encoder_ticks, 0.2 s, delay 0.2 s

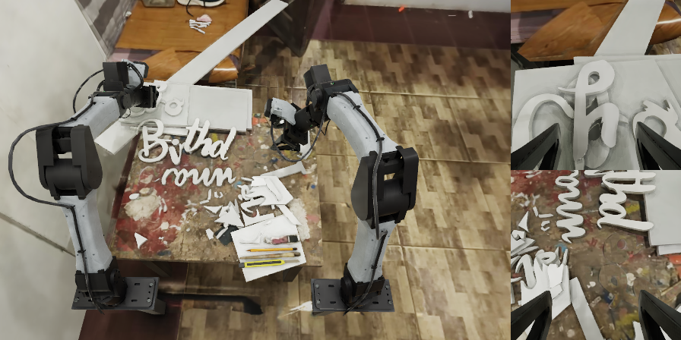R joints 13 113 101 -63 -38 -66, 393 -109 170, 5 64 -76, 100 -9 -1, 72. L joints 2 128 99 -12 7 6, 605 308 104, 75 -10 -66, -13 -99 0, 62. Camera -107 -44 883, 48 -1 -88, 1 -100 1
2201,3339,3193,1335,1615,1293,72,2067,3502,3170,1908,2128,2118,62

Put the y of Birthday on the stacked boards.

2201,3339,3193,1335,1615,1293,73,2194,3329,3034,1867,2223,2202,62
